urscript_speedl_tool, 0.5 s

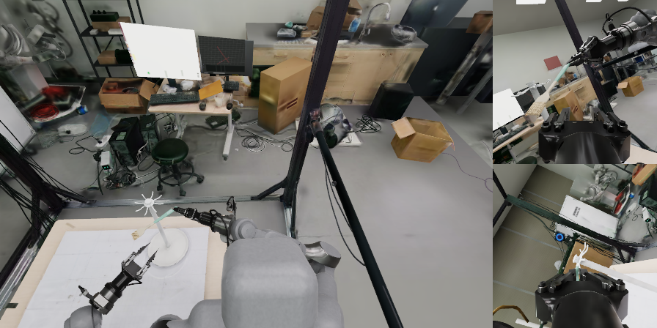R -267 814 519, -94 5 33, 18 92 35, 6. L -344 914 407, 52 0 85, 78 41 -48, 38. Camera 1249, 2 73 68, 100 -2 0

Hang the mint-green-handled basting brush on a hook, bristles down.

speedl(in_tool([-0.055, 0.025, 0.024, -0.16, -0.02, -0.68]), a=5) # right
rq_move(255) # right
speedl(in_tool([0.000, 0.000, 0.000, 0.00, 0.00, 0.00]), a=5) # left
rq_move(146) # left
